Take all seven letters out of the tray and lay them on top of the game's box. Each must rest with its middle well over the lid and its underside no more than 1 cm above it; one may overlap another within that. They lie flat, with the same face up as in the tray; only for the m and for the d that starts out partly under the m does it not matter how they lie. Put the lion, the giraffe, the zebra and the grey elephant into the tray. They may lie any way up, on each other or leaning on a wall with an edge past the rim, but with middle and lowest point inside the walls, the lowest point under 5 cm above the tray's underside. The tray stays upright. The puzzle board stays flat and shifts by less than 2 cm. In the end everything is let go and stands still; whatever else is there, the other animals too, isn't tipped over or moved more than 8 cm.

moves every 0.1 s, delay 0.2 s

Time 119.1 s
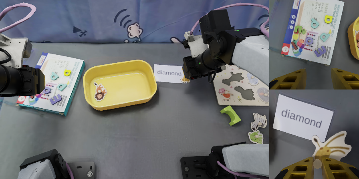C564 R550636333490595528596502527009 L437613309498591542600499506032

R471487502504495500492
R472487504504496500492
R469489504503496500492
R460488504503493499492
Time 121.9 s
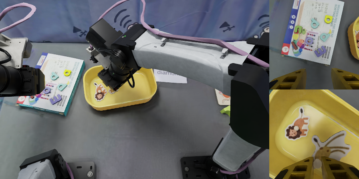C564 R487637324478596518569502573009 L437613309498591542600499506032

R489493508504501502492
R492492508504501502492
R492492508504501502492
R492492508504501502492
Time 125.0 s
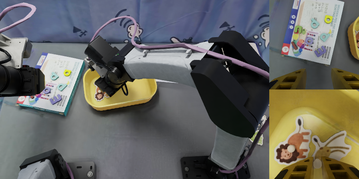C564 R483651327475594523569501573009 L437613309498591542600499506032

R503503498
R501502499
hold
hold
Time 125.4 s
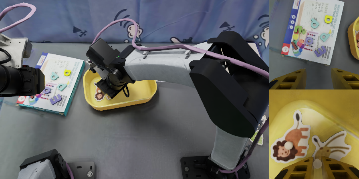C564 R484653326476595522569501573009 L437613309498591542600499506032

R500490500500500500518
R500480500500500500518
R500464500500500500514
R499448501
R508438500502506502500
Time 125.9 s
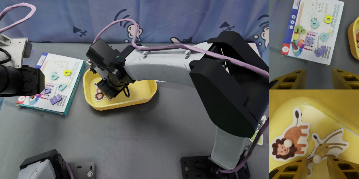C564 R485652325478596520569500573025 L437613309498591542600499506032

R520435496502513502500
R535451492501518501500
R544468490501522500500
R541483491500519499500
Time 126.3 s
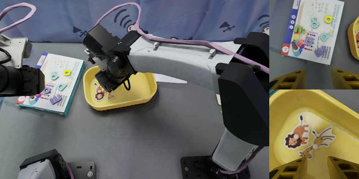C564 R486638325477595523572501569025 L437613309498591542600499506032

R546492491499521498500
R546493494500522499500
R542492494501519500500
R542489495502520500500
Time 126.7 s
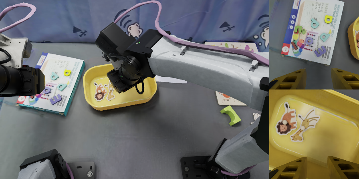C564 R499635321484595526585500552025 L437613309498591542600499506032

R543489495502521500500
R540491495502519500500
R543492494502520500500
R545492493502521500500
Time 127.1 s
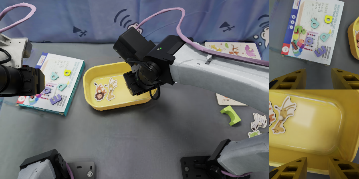C564 R511634319489595529593500536025 L437613309498591542600499506032

R541493493502519500500
R543493493502519499500
R544493492501520499500
R541495492501518499500
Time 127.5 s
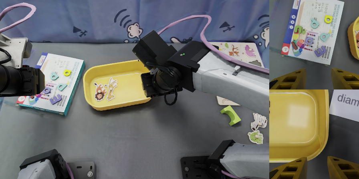C564 R523633316494595531598501518025 L437613309498591542600499506032

R543494491501519499500
R545495490501520499500
R542496491501518498500
R543496489501519498500
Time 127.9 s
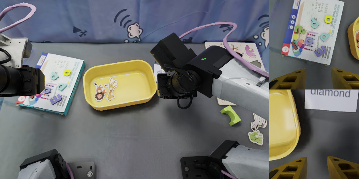C564 R535632314499595532600501499025 L437613309498591542600499506032

R545496488500519498500
R541497489500518498500
R543496488500518498500
R544497487500518498500
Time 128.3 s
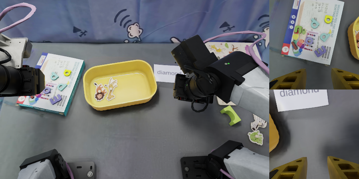C564 R545632312504595532598501482025 L437613309498591542600499506032

R540498488500517498500
R540497486500516498500
R542498486499517498500
R539498487499515498500
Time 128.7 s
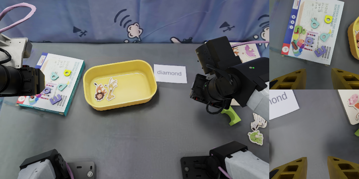C564 R559632310511595531592502461025 L437613309498591542600499506032

R538498486499514498500
R538499485499514498500
R534499486499513499500
R534499486499512500500
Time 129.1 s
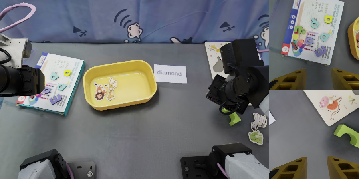C564 R572631307519594528582501442025 L437613309498591542600499506032

R535498487499513500500
R532498488499511500500
R532499489500511500500
R534500491501512500500
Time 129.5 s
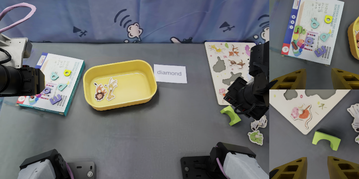C564 R585632303524595522568499427025 L437613309498591542600499506032

R531499493501511500500
R531505495501511500500
R530508497502511500500
R530509497503512499500
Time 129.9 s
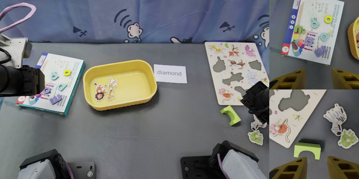C564 R595633299527595517556499417025 L437613309498591542600499506032

R524511498503509498500
R518510501503506498500
R515509502503504498500
R513507502503503498500
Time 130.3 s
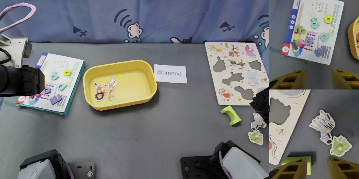C564 R604638297528595512544499410025 L437613309498591542600499506032

R511505501503503498500
R509504501502502498500
R508504501502502499500
R508504500
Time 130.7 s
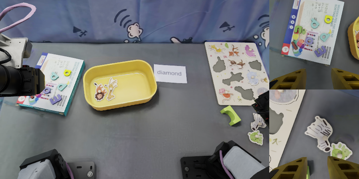C564 R607641297529595512540499408025 L437613309498591542600499506032

R508504499502502499500
R506502500
R504500501
R502498501
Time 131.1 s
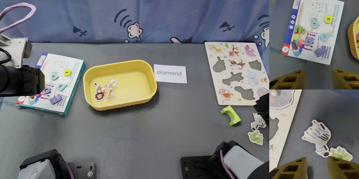C564 R609643297530595511537499407025 L437613309498591542600499506032

R501498501
hold
hold
hold
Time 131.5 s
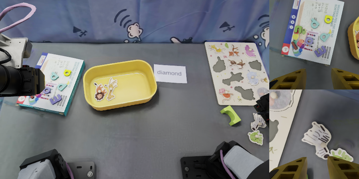C564 R609643297530595512537500407025 L437613309498591542600499506032

hold
hold
hold
hold
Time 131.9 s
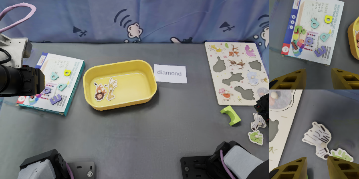C564 R609643297530595512538500407025 L437613309498591542600499506032

hold
hold
hold
R504509497
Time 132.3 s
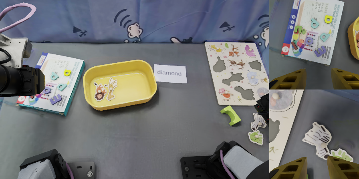C564 R609643297530594513538500407025 L437613309498591542600499506032

R508516495
R508516495
R507516499
R506514503
R506515502
